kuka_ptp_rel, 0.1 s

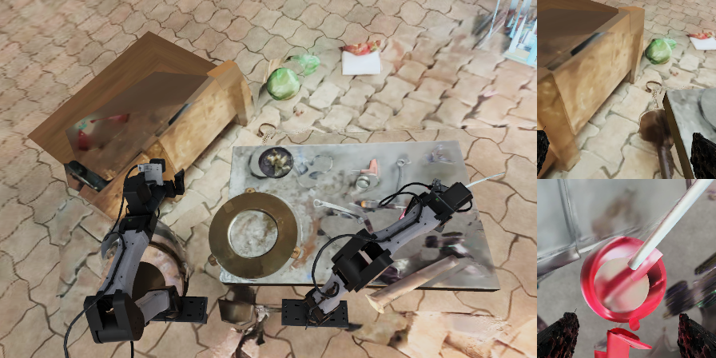R joints -55 108 93 -53 -11 -24, 284 -573 146, 37 -19 -91, -48 -88 -1, 64. L joints 6 67 47 -3 9 4, 392 240 245, 92 -8 -39, -8 -100 0, 94. Camera -125 -195 1158, 47 10 -88, 4 -99 -9

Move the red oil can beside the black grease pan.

R: PTP_REL {A1 0.16, A2 1.04, A3 -0.58, A4 1.64, A5 0.02, A6 0.02}
R: GRIP(63.7)
